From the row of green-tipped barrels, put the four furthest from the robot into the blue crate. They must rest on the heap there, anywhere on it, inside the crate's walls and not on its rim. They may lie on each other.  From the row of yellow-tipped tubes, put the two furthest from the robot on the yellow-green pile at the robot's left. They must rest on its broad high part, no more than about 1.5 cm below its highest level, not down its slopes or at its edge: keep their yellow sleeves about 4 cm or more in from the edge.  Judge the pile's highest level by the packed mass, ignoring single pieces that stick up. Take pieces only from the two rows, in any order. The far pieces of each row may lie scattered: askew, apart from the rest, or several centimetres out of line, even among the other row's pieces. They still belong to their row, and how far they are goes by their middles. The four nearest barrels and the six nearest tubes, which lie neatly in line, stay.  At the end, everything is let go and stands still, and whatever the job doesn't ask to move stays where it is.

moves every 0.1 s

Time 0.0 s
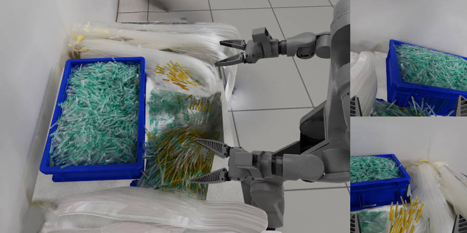C556 R545709475409534524526499597119e697670414 L513706348409534524514470594119e676669322

R498502498502497497500
R495504495503494495500
R491505492505490492489
R489507490506487489489
R487505488507486489488
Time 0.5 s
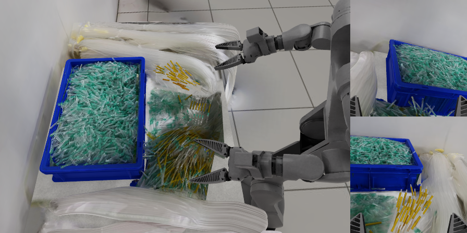C556 R543713472413547514510489599105e693681427 L513706348409534524514470594119e676669322

R487504488507486490494
R487504489507486490490
R487504490507486489494
R487503491507486489490
R487501493508486490494
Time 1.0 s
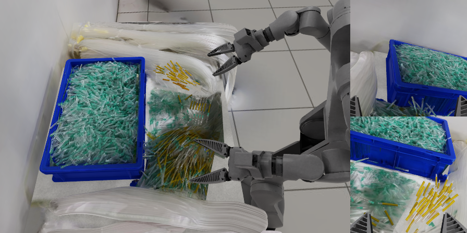C556 R538717466422562500485481597090e674697456 L513706348409534524514470594119e676669322

R487502495508485492490
R492501498505493493494e469469583
R493502499506494491500e456452593
R494504498508491487494e445434599
R492505498511487484494e431422599
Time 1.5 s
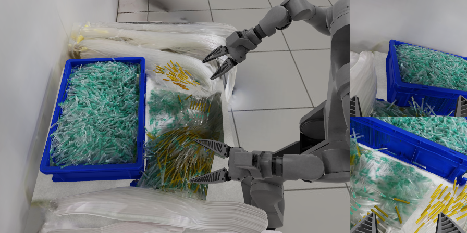C556 R534721461431571490464478591075e659687487 L513706348409534524514470594119e676669322

R490503499513484483490e424406594
R488502503514482482494e422390582
R485500510515483484491e426383563
R481497514515485486494e418444530
R476491517514487489490e420467514
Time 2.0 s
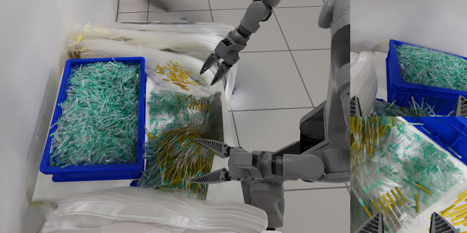C556 R533728456454587485438480576059e632659512 L513706348409534524514470594119e676669322

R475491506512484488493e416466508
R472490501513480487490e409452505
R471489501515478485494e404437501
R471490502517475483490e400432494
R471490506520473482493e397427487
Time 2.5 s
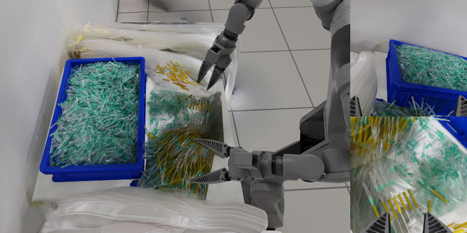C556 R529732449470593481424488564041e612654512 L513706348409534524514470594119e676669322

R472490511522473482489e401422482
R474490518522475484493e411420478
R474488524521479487500e426424476
R474485523518483491493e444435477
R473483515512489496492e462452480
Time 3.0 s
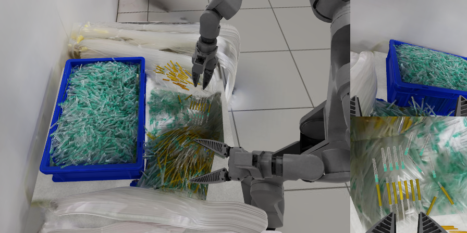C556 R526735450495600494408498539028e585636506 L513706348409534524514470594119e676669322

R478487500505493500500
R489496496503495498500
R493500496502495497500
R493501496502495497500
R496499497501497499500e492488492
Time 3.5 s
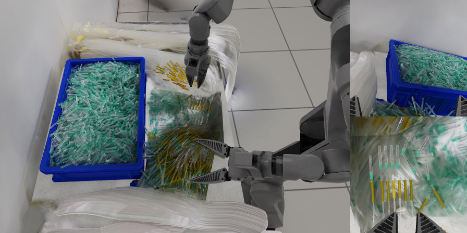C556 R521733450500600500405501530023e577628499 L513706348409534524514470594119e676669322

R497498498e497490497
R496497499
R498499500
hold
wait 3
R494508494500498500500
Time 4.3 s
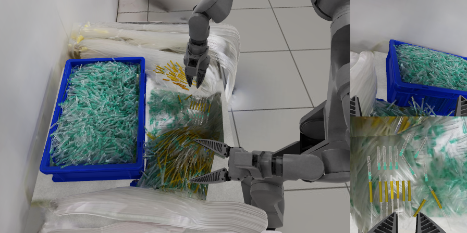C556 R519733449499600500404500529023e575626498 L513706348409534524514470594119e676669322

R488517489500496500500
R484525485500495500495
R483528483500494499495
R483528483501494499500
R485527485501494500500
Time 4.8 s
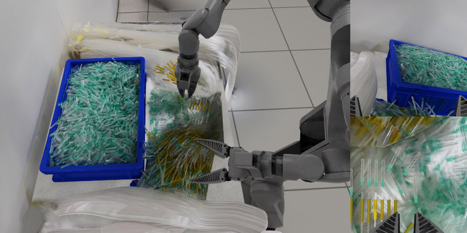C556 R510744442499600500402499520018e568631490 L513706348409534524514470594119e676669322

R489526487500495500500
R491522490500497499500
R493518492500497499500
R495513494
R498512497
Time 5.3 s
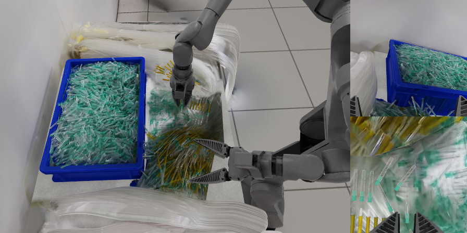C556 R506753438500600500401500516018e564637485 L513706348409534524514470594119e676669322

R500512499
R500511500
R499509500
R499508500
R499507500
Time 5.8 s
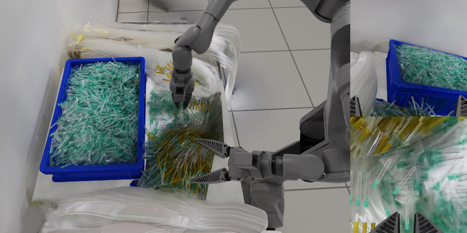C556 R506757437500600500401500516018e564639484 L513706348409534524514470594119e676669322

R499507501
R499507501
R500506500
R500504500
R499502501
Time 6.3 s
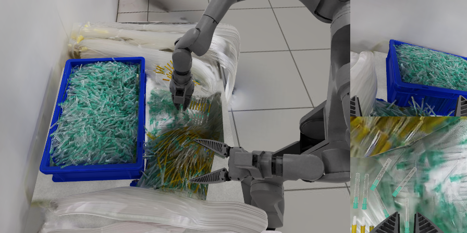C556 R506759437500600500401500516018e564641483 L513706348409534524514470594119e676669322

R499501501
hold
hold
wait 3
R501505500500499500500
R502508500
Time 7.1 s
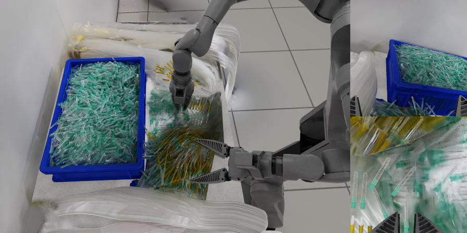C556 R505759437500600500401500515018e564641483 L513706348409534524514470594119e676669322

R502507500
R500506500
R499506500
R500506500
R500504500
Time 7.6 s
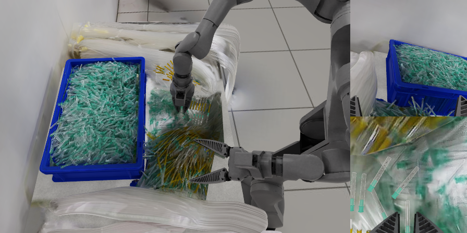C556 R506763437500600500401500514018e564643483 L513706348409534524514470594119e676669322

R500504500
R499505500
R499503500
hold
hold
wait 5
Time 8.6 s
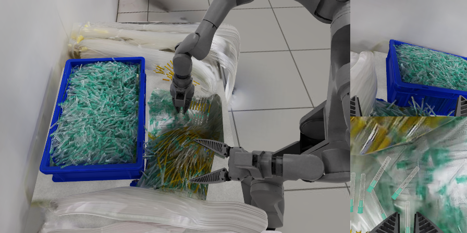C556 R506764437500600500401500515018e564644483 L513706348409534524514470594119e676669322

R499501500500499501482
R499501500500499501482
R500501501500500500495
hold
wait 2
R500494501
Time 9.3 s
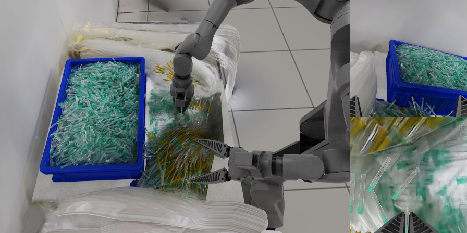C556 R506764437500600500401500514004e564643483 L513706348409534524514470594119e676669322

R500487501
R496471500
R492459499
R491471499
R495488500
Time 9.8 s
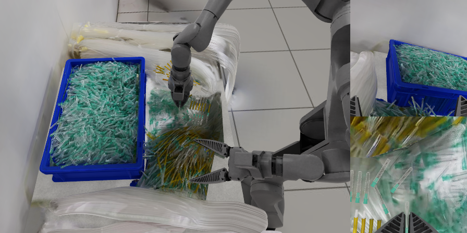C556 R504753437500600500401500513004e563637483 L513706348409534524514470594119e676669322

R500497500
R500498500
R500498500
hold
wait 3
R490492497499502503496
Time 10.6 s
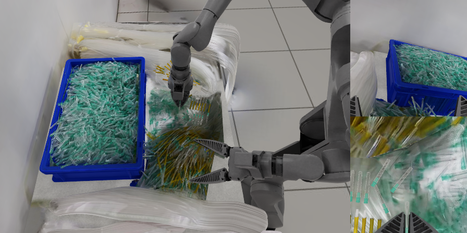C556 R503751437499600500401499515004e563636483 L513706348409534524514470594119e676669322

R480486495499504505496
R467478494498506508496
R458472492498507511496
R456470492498508512496
R457471492498508511496
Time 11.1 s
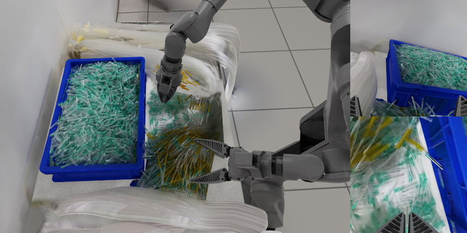C556 R486739433484599497404485525004e562635482 L513706348409534524514470594119e676669322

R462479493498506509496
R467487493498505507496
R469490492498505506496
R468493491499504505496
R467497491499503505496
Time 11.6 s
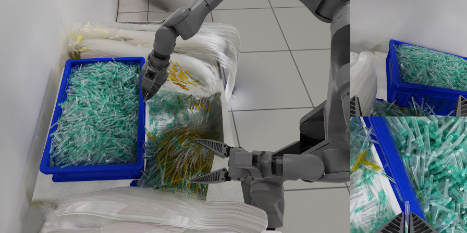C556 R468730430470595496411474536004e559636476 L513706348409534524514470594119e676669322

R465498489499503505496
R465501490499503505496
R465503488499502505496
R466504489499502504496
R480503491
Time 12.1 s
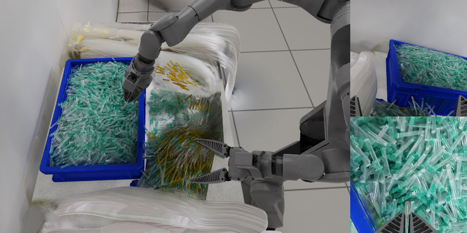C556 R450729427462592497416467542004e555640463 L513706348409534524514470594119e676669322

R486509493500500502496
R485514495e499518480
R485516495e500519477
R491516493500500500496
R492512494
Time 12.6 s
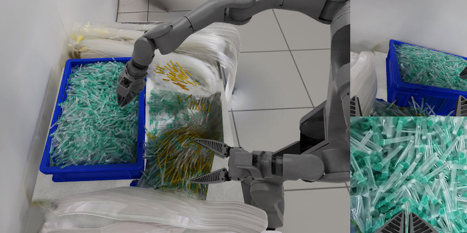C556 R442734425460592497417465543004e554646453 L513706348409534524514470594119e676669322

R494509496
R497509497500499501496
R499509498e501506498
R500509499
R499508500
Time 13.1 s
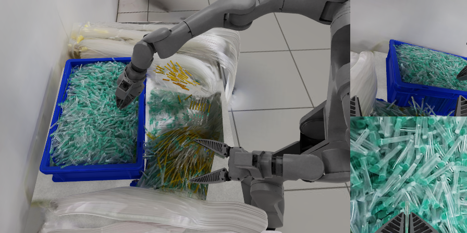C556 R440737424459591497417465544004e554649449 L513706348409534524514470594119e676669322

R499507498
R499508498
R500506499
R501504499501499500518
R501503499501499500518
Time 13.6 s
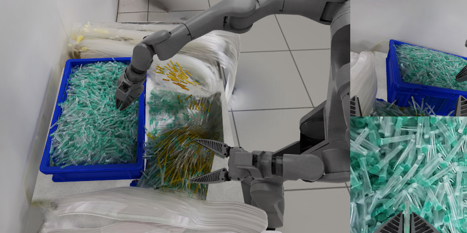C556 R440739424459591496417465544007e554650447 L513706348409534524514470594119e676669322

R500502500501500500514
R500502500
R501503500
R501502500
hold
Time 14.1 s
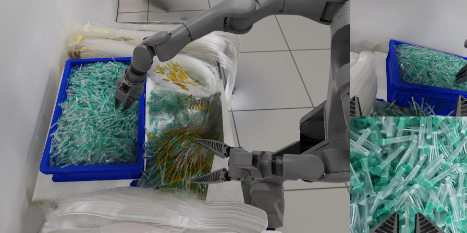C556 R440739424459591497417465543020e554650448 L513706348409534524514470594119e676669322

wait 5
R503488500
R506475501
R517473501499502498500
R527478502499504496500
R530483503499504496500
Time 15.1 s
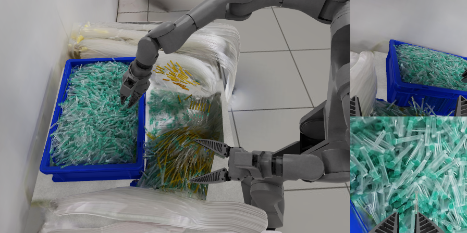C556 R449731424463593498417468546020e554644457 L513706348409534524514470594119e676669322

R532490503499505496500
R535497502499505494500
R536500502499505494500
R522499501499504497500
R525505501499504495500
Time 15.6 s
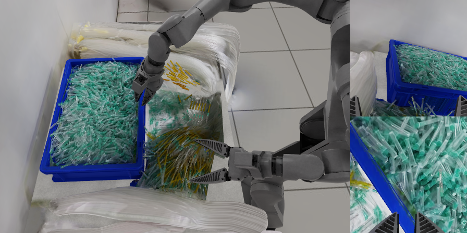C556 R462730425469595500419474552020e555642464 L513706348409534524514470594119e676669322

R533509499499505494500
R537510499499506493500
R526509500499503495500
R523510500499503495496
R529514499499506494500e500489506
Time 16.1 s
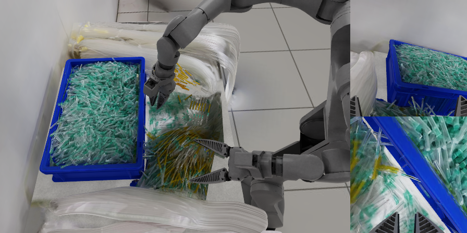C556 R478735424480598500421483559019e556645466 L513706348409534524514470594119e676669322

R528513502499507494500
R513504501499504498500
R517509502500504496500
R526516500499505494500e501498503
R527517499499506494500
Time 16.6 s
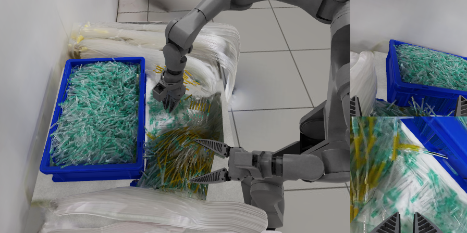C556 R492744425490600501426492567016e557643468 L513706348409534524514470594119e676669322

R514509499499504497500
R518513500499503496500
R522517499499504495500e502499505
R522518500499504495500e501497504
R509509497499504498500
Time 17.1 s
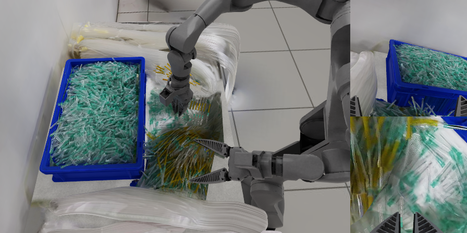C556 R502752426498600501431498572016e557645469 L513706348409534524514470594119e676669322

R506505497499503499500
R505508498
R503510497e499490501
R503510497e497486499
R495500493
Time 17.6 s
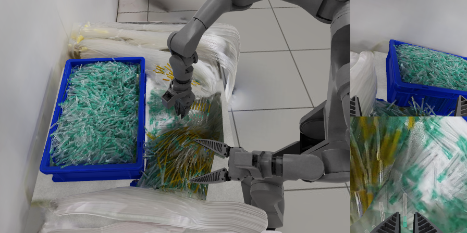C556 R505757427499600501432498573016e557643470 L513706348409534524514470594119e676669322

R497501495499500500500
R500504496
R500505498e497489497
R501506498e497487498
R494498493
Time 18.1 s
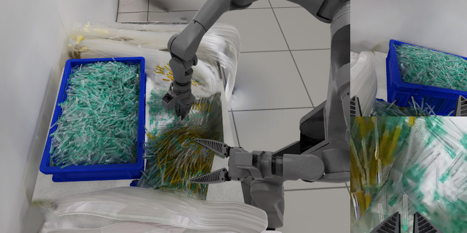C556 R505760426500600501432499573016e557641469 L513706348409534524514470594119e676669322

R498499495
R500499496
R500499497
R500499497
R500499497
R500499497
R500499498
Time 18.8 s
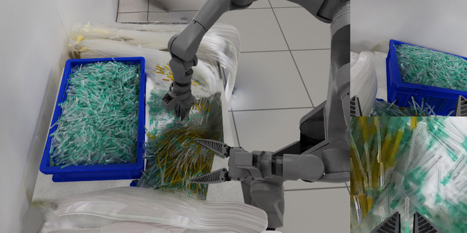C556 R505760426500600501432499573016e557640469 L513706348409534524514470594119e676669322

hold
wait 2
R500503500
R500506500
R500506500
R500507500e498496496
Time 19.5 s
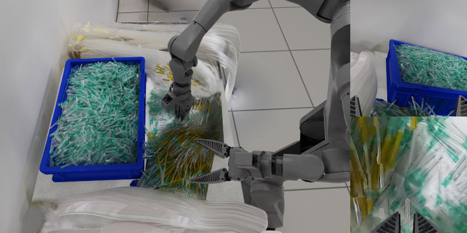C556 R505762426500600501432500574016e557641469 L513706348409534524514470594119e676669322

R500507501e498495496
R496502497
R498503499
R500504500
R501504500
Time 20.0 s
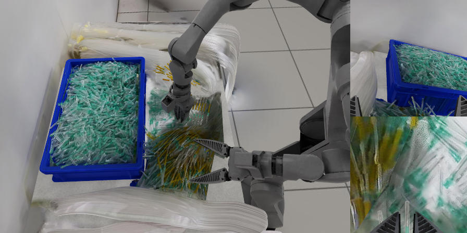C556 R505763425500600500432500574016e556640468 L513706348409534524514470594119e676669322

R500503500
R500502501
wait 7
R500502500
hold
hold
R500501501500500500484
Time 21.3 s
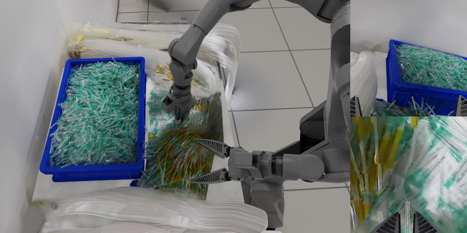C556 R505764425500600500432500573010e556640468 L513706348409534524514470594119e676669322

R500501501500500500484
R499500502
R499500502
R499500502
R499493502
R499486502
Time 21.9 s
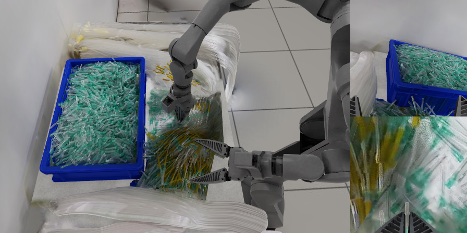C556 R505763425499600500432499573004e556639468 L513706348409534524514470594119e676669322

R495470501
R491458501e497468498
R493470501e498476498
R495487499
R501497498
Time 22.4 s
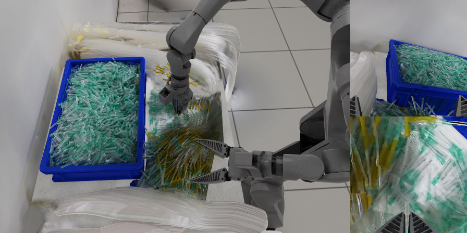C556 R503752426499600501432499573004e556632468 L513706348409534524514470594119e676669322

R501498498
R501498498
R501498498
R501498498
R501498499
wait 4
R490493502500497502496
R481487504501493505496
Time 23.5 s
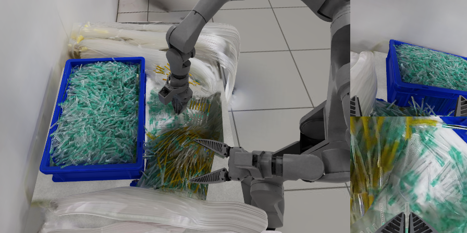C556 R501750426498600501430498571004e556630468 L513706348409534524514470594119e676669322

R468478506502489509496
R460472506503487511496
R456469508503486511496
R456469508503485511496
R460475506502487510496
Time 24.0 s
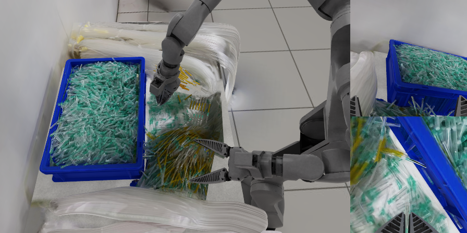C556 R481736430480598503417481552004e556621469 L513706348409534524514470594119e676669322

R464481505501490509496
R466484506501491508496
R480491504501495504496
R478494505501496503496
R468495507502494505496
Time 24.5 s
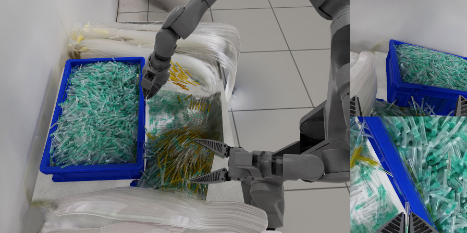C556 R467730433470595502414471541004e557618470 L513706348409534524514470594119e676669322

R463495506501493506496
R480499503501495503496e499511500
R479502504501496503496e498515498
R472505508501496503496
R467504507501495503496
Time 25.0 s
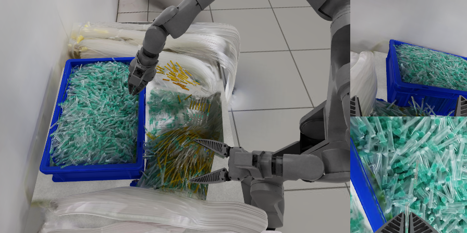C556 R452728436463593501413464533004e555624467 L513706348409534524514470594119e676669322

R480504503500496502496
R484509501500497502496
R483513503
R485515502501498501496
R488513501
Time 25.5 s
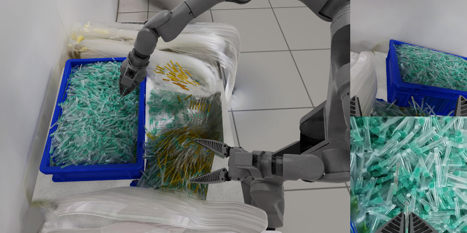C556 R443731437460592500413462530004e554631463 L513706348409534524514470594119e676669322

R491511500501498501496
R492509500
R496509501
R499509500
R500509500
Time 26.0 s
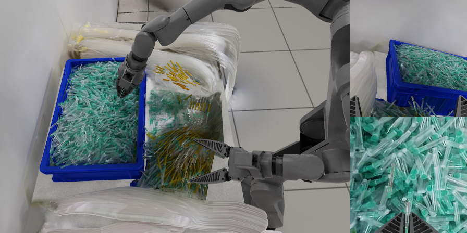C556 R440735438459591499413461529004e553636460 L513706348409534524514470594119e676669322

R499508501
R499508501
R500508500
R500506500
R500504501500499500518
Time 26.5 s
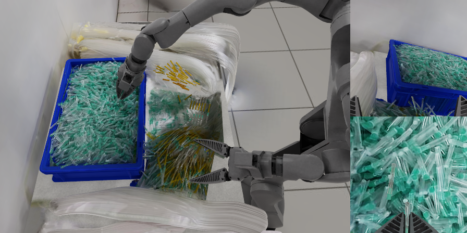C556 R439737438459591499413461529004e553639458 L513706348409534524514470594119e676669322

R501503501500499500518
R501503501501499500515
hold
hold
hold
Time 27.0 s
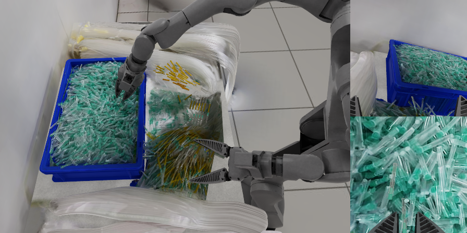C556 R439738438459591499412461528021e554638459 L513706348409534524514470594119e676669322

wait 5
R503488500
R506476500
R518474501500498498500
R529480500501495496500
R530484501501495496500
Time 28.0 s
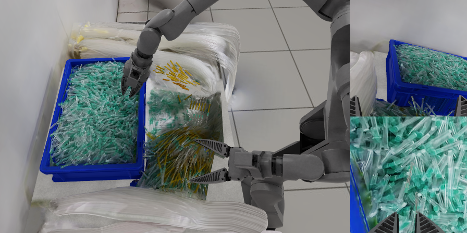C556 R449731436463593498409464522021e555627467 L513706348409534524514470594119e676669322

R531490500501495496500
R534496499501494495500
R536498498501494494500e508488517
R535500498501493494500e508491516
R536505500502493494500
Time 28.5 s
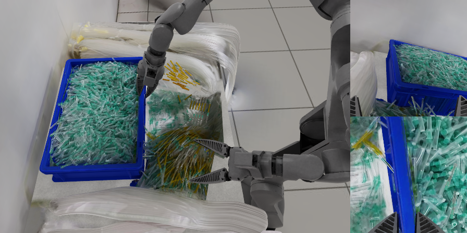C556 R464731435471596497405472511021e559619474 L513706348409534524514470594119e676669322

R536505499502493495500
R535506497501493495496
R533508497501493495500
R533510497502493495500
R533512497502493494500e504503508
